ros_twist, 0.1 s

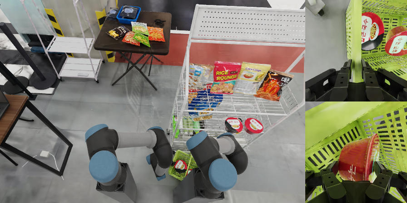R 205 -385 110, -27 38 -89, -52 72 46, 69. L 256 -134 188, -15 -35 -93, -36 -85 38, 17. Camera -165 48 1849, 56 2 -83, 6 -100 2

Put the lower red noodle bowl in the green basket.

right_twist: {linear: {x: 0.000, y: 0.000, z: -0.011}, angular: {x: 0.00, y: 0.00, z: 0.00}}
right_gripper: {position: 0.029}
left_twist: {linear: {x: 0.000, y: 0.000, z: 0.000}, angular: {x: 0.00, y: 0.00, z: 0.00}}
left_gripper: {position: 0.000}
